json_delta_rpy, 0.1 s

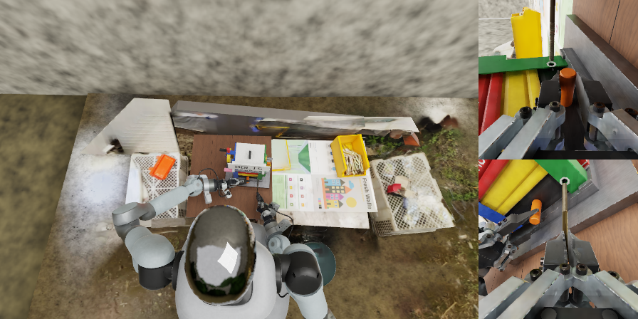R 317 -121 53, 88 31 -36, -4 -70 -72, 3. L 383 -66 48, 19 -95 -24, -2 24 -97, 14. Camera 63 -34 1337, 33 1 -94, 3 -100 0

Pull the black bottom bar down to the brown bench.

{"right": {"grip": 0.00}, "left": {"grip": 0.00}}
